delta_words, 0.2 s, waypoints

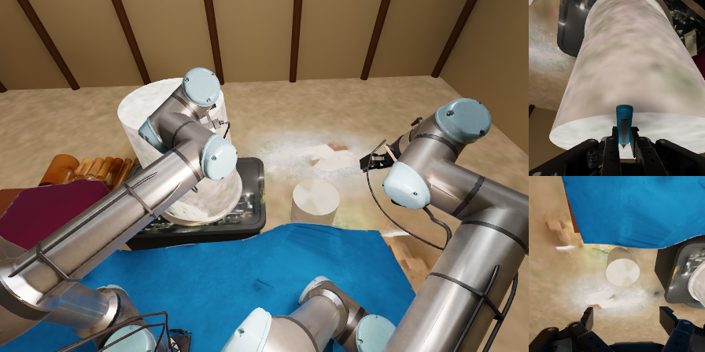R 318 508 497, -1 87 50, -100 0 -2, 88. L -241 444 689, -36 64 68, -88 1 -48, 19. Camera 945, -1 73 68, 100 2 0

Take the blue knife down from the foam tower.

L right 1 up 18 near 1 ccw 1 close 18
